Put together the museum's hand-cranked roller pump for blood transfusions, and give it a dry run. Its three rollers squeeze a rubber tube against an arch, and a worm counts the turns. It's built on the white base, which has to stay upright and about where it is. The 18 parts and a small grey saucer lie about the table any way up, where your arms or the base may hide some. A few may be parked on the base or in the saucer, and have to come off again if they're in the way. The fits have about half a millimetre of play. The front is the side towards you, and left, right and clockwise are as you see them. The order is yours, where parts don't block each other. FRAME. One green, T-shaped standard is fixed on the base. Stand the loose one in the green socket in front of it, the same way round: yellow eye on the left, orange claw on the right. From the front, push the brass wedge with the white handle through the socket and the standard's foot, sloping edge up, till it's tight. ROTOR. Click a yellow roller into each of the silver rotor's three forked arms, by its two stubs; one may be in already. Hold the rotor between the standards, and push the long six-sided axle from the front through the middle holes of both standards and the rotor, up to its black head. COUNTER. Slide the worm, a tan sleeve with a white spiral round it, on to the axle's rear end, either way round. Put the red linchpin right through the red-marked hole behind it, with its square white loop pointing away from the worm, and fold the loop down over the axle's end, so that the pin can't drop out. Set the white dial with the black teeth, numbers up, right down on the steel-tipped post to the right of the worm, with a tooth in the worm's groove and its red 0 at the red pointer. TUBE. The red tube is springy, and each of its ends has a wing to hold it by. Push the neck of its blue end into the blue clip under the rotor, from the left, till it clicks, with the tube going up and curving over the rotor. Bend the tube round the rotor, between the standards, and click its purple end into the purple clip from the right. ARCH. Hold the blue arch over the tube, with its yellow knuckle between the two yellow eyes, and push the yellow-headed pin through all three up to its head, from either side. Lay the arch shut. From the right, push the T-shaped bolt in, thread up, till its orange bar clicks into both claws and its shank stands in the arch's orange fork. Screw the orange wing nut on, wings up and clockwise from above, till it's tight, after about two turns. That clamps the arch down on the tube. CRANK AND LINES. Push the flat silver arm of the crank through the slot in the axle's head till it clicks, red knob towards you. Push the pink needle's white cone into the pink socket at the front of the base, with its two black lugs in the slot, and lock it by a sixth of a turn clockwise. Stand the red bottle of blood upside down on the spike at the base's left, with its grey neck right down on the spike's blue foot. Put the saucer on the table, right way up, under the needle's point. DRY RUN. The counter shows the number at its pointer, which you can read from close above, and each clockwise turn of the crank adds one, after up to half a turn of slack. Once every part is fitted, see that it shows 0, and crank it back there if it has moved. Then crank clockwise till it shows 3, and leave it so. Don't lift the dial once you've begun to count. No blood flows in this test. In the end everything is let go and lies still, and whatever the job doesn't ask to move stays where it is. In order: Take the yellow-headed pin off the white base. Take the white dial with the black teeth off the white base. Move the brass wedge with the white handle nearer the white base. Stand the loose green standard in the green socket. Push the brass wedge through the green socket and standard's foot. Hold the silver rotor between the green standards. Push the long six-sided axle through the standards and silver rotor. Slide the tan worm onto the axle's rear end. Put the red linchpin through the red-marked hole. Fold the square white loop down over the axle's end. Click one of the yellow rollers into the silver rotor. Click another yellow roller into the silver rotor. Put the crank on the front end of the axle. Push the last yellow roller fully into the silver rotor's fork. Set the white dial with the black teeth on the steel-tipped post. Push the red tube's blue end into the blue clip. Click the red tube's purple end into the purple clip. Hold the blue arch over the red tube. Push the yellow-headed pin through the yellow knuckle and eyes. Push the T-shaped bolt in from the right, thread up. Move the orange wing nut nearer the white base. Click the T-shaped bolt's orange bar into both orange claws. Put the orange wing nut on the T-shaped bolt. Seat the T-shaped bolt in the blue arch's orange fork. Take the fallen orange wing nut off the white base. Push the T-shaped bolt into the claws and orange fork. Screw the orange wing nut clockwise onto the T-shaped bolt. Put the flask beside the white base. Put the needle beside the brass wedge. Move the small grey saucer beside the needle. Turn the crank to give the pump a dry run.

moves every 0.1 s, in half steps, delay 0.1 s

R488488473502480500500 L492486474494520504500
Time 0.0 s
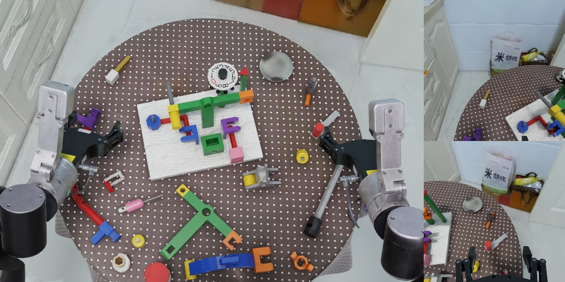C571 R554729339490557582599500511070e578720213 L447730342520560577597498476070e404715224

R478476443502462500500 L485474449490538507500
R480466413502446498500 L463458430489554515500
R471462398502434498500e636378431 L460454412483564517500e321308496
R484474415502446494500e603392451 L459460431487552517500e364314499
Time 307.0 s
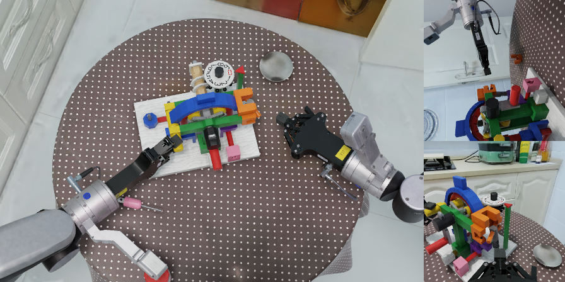C571 R525738348420514559559499580000e609681254 L482736335574513566485599498016e379685253

R504516496498490498500
R502514498498490498500
R502514496498490498500
R504512498498490498500
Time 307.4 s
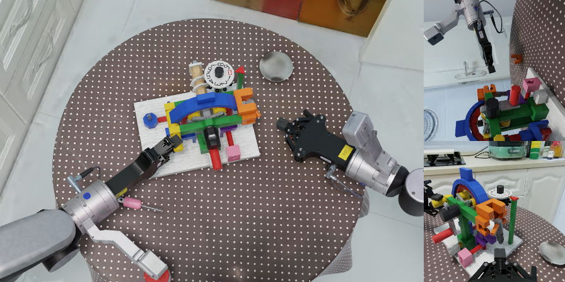C571 R526741347416516552553499585000e608682255 L482736335574513566485599498016e379685253

R502508498498494498500
Re498508496
Re500508494
hold
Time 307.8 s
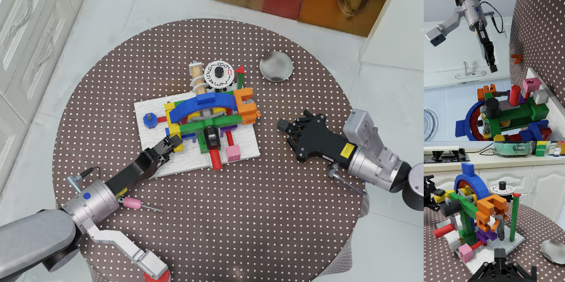C571 R526743347415518549550499587000e607683256 L482736335574513566485599498016e379685253

hold
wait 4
R493500509506486498525
R485498519510472493525
R484494533512474493520
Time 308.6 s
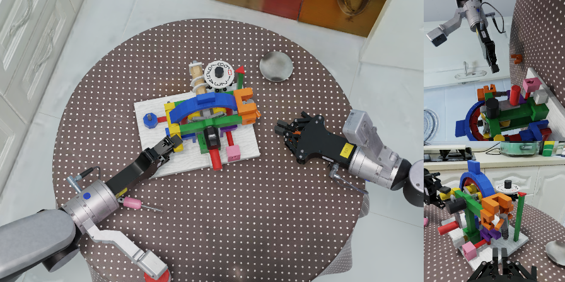C571 R525743346411518542543498590012e605684258 L482736335574513566485599498016e379685253

R486492531512478495505
R487496523510482495500
R493494516506492498500
R493494514504492498500
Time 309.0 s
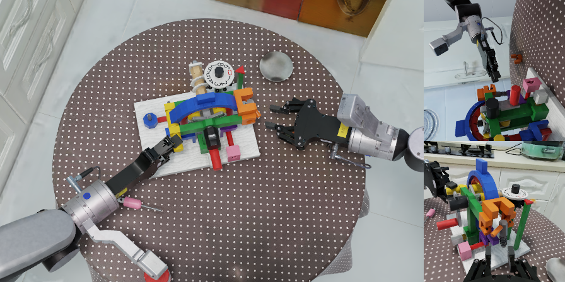C571 R523743350407520530529491595024e597686266 L482736335574513566485599498016e379685253

R493498513506488498500
R489494519508486497500
R489496517506486498500
R493494516506492498500
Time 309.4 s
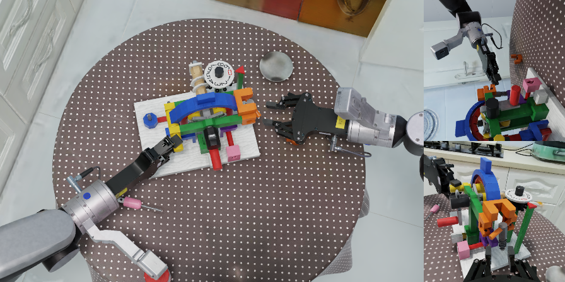C571 R522743351405521523520488597024e592687270 L482736335574513566485599498016e379685253

R495494510
R500496504
hold
R502498504
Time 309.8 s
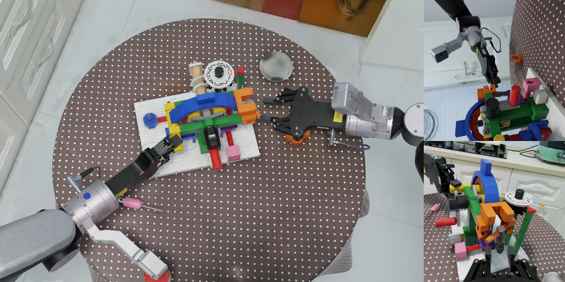C571 R520743353404521520517485598024e588688273 L482736335574513566485599498016e379685253

R502498504
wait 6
R490504503
R480508503
R474508504500500502500
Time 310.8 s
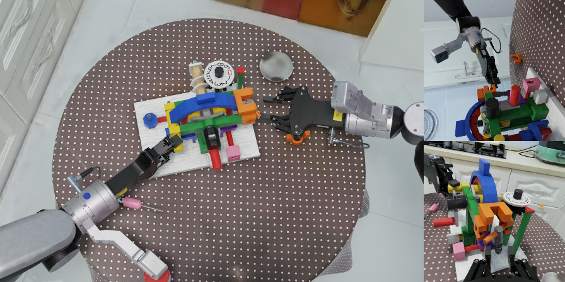C571 R520743354404521520517485597024e587688273 L482736335574513566485599498016e379685253

R476510504
R484508503
R486504503
R488504503
